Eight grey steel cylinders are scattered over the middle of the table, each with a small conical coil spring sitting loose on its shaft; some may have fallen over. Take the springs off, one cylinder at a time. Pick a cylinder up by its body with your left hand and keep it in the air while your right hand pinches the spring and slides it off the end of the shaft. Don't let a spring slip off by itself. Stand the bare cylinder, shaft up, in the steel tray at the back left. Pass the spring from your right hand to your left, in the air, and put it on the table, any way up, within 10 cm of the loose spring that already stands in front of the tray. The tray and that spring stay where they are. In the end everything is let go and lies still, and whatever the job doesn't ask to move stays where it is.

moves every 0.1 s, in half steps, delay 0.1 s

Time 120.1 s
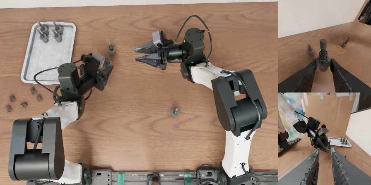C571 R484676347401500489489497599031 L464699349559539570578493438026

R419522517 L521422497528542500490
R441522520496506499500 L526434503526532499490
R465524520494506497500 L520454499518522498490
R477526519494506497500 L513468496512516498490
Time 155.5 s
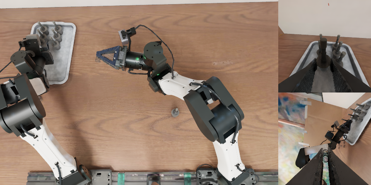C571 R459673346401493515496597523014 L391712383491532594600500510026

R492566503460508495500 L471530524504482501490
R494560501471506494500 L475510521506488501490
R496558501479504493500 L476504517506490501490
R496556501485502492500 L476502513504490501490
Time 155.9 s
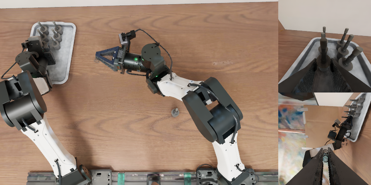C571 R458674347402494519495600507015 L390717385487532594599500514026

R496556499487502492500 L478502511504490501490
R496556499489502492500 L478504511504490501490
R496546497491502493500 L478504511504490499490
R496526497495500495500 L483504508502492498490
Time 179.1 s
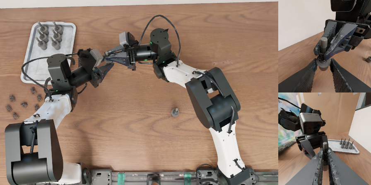C571 R464679348400500490490499600015 L468689349573531561564500423026

R502442498502500502495
R502416498504500503505
R504394497507500505500
R504380497511500508500
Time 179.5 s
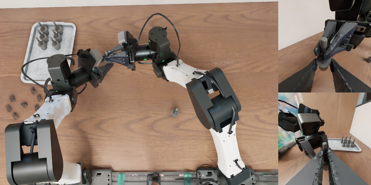C571 R464679348401503490490505599015 L467689349572531562565500424026

R506374497515500508500
R506394497513502508500 L504502499
R508416497511502508500 L504502499
R507442495507502505500 L504502499
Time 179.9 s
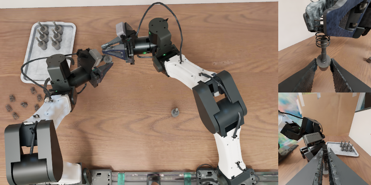C571 R464667349401501490490501599015 L467689349572531562565501424026

R506454497506500503500 L504502499
R507456495506500503500
R507452495507500505500
R509454495507500505500
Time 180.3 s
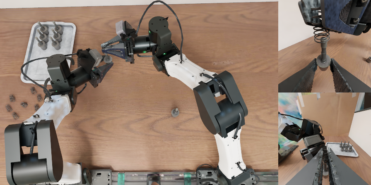C571 R464667349400502490490502599015 L467689349572531562565500424026

R509454495507500505500
R507458495507500505500
R506470497506500503500
R504486499
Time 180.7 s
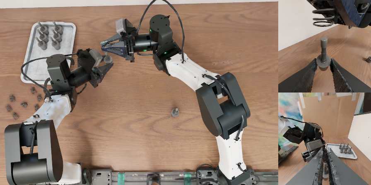C571 R464661348400500490490499600015 L467689349572531562565501424026

hold
R500506500
R500506500
R500506500
R500506500
R500506500
R500504500
R500506500
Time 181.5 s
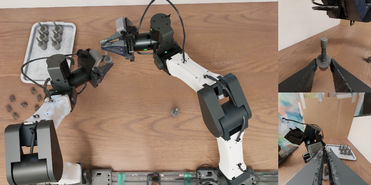C571 R464660348400500490490499600015 L467689349572531562565501424026

R500504500
hold
R506506501494500499500 L484502500500498500490
R514508502490502501500 L468502496500494500490
R516518502471504502500 L430504499500484500490
R518528502451506502500 L393508502500474500490
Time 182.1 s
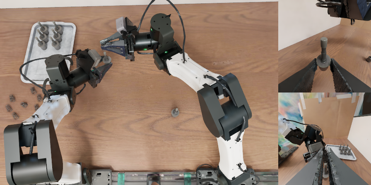C571 R465659348400499490490499600015 L465689349571531563566500425026

R510546499428508498500 L365516512500464500490
R502552500415510499500 L356524521500460500490
R496554503409514500500 L354534537498456500490
R489556507405516501500 L352538551496452497490
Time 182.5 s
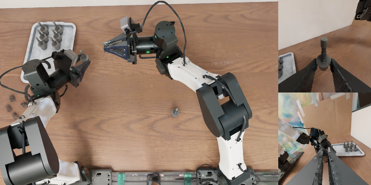C571 R466662347400495493492524597015 L443691352557530576580501440026

R483562506403514501500 L348532566498448500490
R477566503401514501500 L343530574500444500490
R477572505401514501500 L349544575498442498490
R477576507401516501500 L355558573497442496490
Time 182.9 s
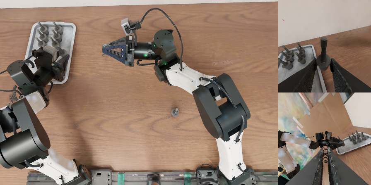C571 R464666347400492502496564576015 L417697364535529589593503463026

R477578507403516501500 L393576564495450495490
R477580507403516501500 L422586556497458496490
R477580507407516502500 L454582542497468496490
R479580505409514502500 L469574534497476496490
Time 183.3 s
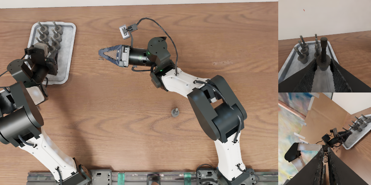C571 R461670347401492509498588548015 L405709373519530594598502479026

R481576506421514500500 L484548526498482498490
R485576504430512499500 L489528523500488498490
R489570505446510497500 L488510515502490500490
R494568503456508496500 L487502510502490500490
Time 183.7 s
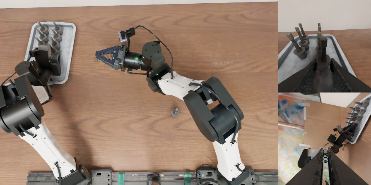C571 R458673347401494516497599515015 L403718376514531594599500485026

R496564501468508496500 L489498509502492500490
R498560500476506495500 L489500507502492500490
R498558498483504494500 L491500507502492500490
R498558498485504494500 L491500507502492500490
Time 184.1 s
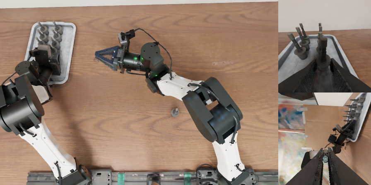C571 R457674347402495518496600508015 L403718376513531594599501486026

R498558498487504494500 L493502505500494498490
R498548498489504494500 L496502503
R500524500494502497500
R500502500
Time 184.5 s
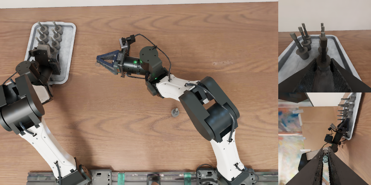C571 R457682347402499520499600501015 L402718377511531595599500489026

R500496500
hold
hold
L502504500
L502510500
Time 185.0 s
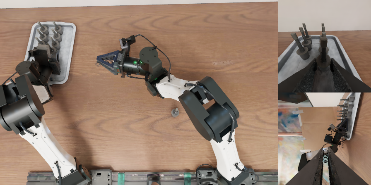C571 R457682347402499520499600501015 L402718377511530595599500489026

L502514500
L502514500
L500508500
hold
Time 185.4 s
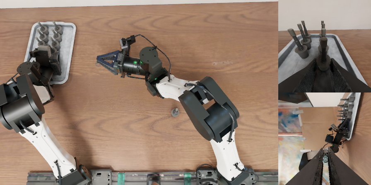C571 R457682347402499520499600501015 L402720377511531595599500489025

L502498500500500502514
L500498500500500502514
L500498500500500500509
hold
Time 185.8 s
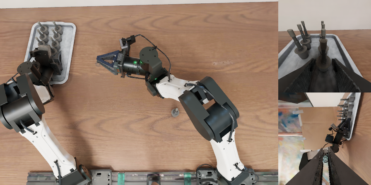C571 R457682347402499520499600501015 L402720377511530595599500489038

L501488494
L501474492
L499434480
L497394465
L506364436499502504500
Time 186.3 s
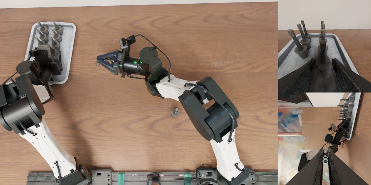C571 R457682347402499520499600501015 L403715376511533594599499489038

L518364414497506506500
L537390392489508507500
L552410384487512508500
L564428385485514508500
